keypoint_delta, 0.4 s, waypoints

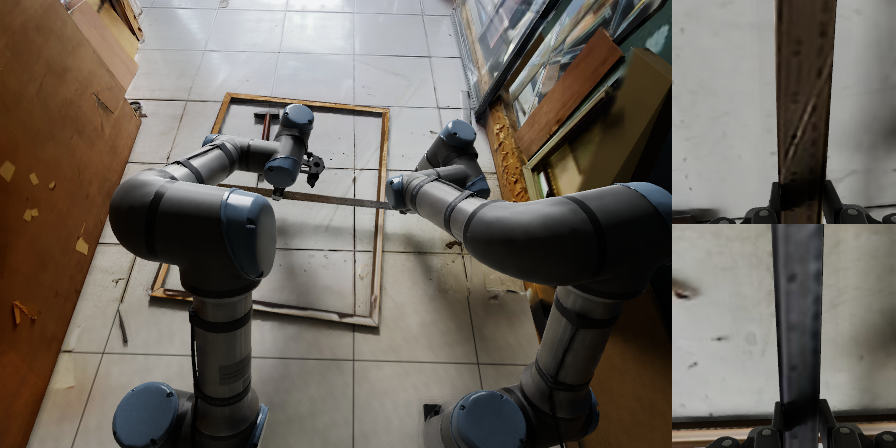R 215 963 689, -25 97 2, -12 -1 -99, 26. L -151 962 734, -25 97 3, -12 0 -99, 31. Camera 1023, 2 84 55, 100 -2 0

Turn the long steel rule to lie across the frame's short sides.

R474469407516500497505500555 L533468566504500561514500494
